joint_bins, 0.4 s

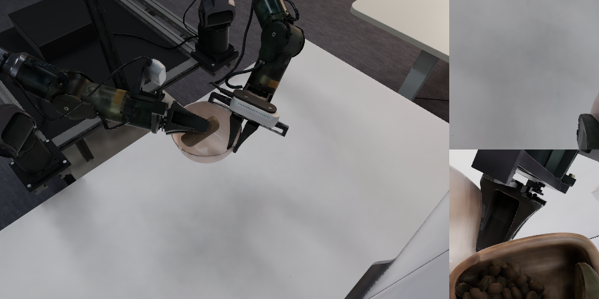R joints 35 79 -42 -7 -21 -58, 344 -57 325, 75 61 -24, 47 -25 85, 12. L joints -25 111 -90 -41 55 58, 374 2 238, 10 -64 -77, -91 -37 19, 6. Camera 653 -299 804, -41 40 -82, 70 71 0

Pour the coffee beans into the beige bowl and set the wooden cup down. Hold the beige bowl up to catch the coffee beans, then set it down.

122 125 152 101 74 104 0 128 128 128 128 128 128 0
